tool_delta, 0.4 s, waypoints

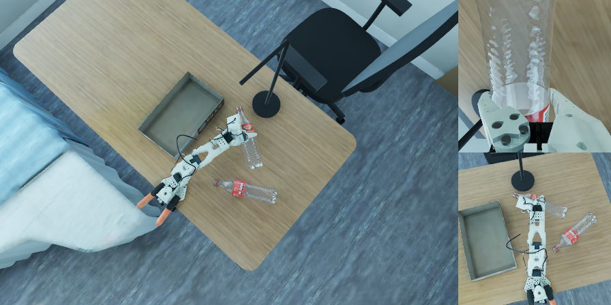R 64 1119 292, 33 92 20, -90 37 -23, 62. Camera 1191, 1 98 21, 100 -1 0

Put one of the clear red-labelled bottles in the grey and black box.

R419577404488488548460
